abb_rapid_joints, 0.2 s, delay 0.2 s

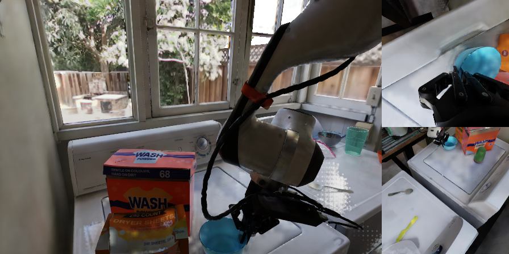R joints 15 13 13 -154 73 173 -25, 366 150 36, 9 24 -97, 35 90 25, 4. Camera 34 437 465, 88 -36 -30, -38 -93 1
MoveAbsJ [14.8,13.2,12.7,-154.0,73.0,173.3,-24.9], vmax, fine, tool0;
g_MoveTo 4.3;

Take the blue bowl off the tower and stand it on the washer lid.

MoveAbsJ [14.1,14.4,13.6,-152.6,73.0,173.9,-24.7], vmax, fine, tool0;
g_MoveTo 0.2;
